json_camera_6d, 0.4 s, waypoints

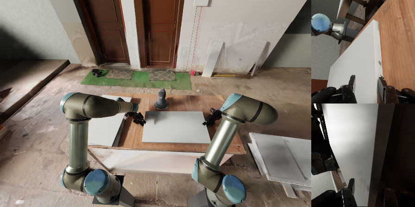R 434 192 1078, -78 63 -1, 49 61 63, 43. L -107 179 1092, 75 66 -8, -46 60 66, 43. Camera 955, -1 -69 -73
{"right": {"position": [0.434, 0.192, 1.078], "rotation": [-0.397, -0.486, 0.778, 0.485, 0.609, 0.628], "gripper": 0.043}, "left": {"position": [-0.107, 0.179, 1.092], "rotation": [-0.482, 0.454, -0.749, -0.460, 0.597, 0.657], "gripper": 0.043}}

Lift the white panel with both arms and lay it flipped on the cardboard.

{"right": {"position": [0.448, 0.193, 1.078], "rotation": [-0.396, -0.485, 0.780, 0.485, 0.611, 0.626], "gripper": 0.043}, "left": {"position": [-0.123, 0.177, 1.091], "rotation": [-0.481, 0.457, -0.748, -0.459, 0.595, 0.659], "gripper": 0.043}}
